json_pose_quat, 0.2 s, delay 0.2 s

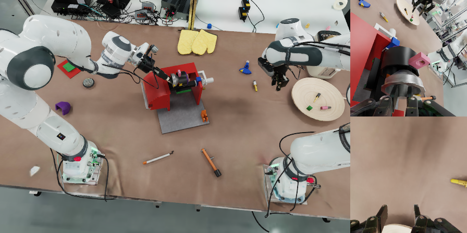R 401 -459 185, -25 -22 -94, 90 30 -31, 42. L 342 94 243, -24 -84 -49, -66 -24 72, 16. Camera -283 28 1110, 44 3 -90, 9 -100 1
{"right": {"position": [0.401, -0.459, 0.185], "rotation": [0.037, -0.566, -0.807, 0.165], "gripper": 0.042}, "left": {"position": [0.342, 0.094, 0.243], "rotation": [0.496, 0.782, -0.368, 0.081], "gripper": 0.016}}

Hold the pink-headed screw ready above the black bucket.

{"right": {"position": [0.398, -0.521, 0.176], "rotation": [0.041, -0.564, -0.810, 0.153]}, "left": {"position": [0.348, 0.088, 0.234], "rotation": [0.491, 0.784, -0.371, 0.084], "gripper": 0.000}}
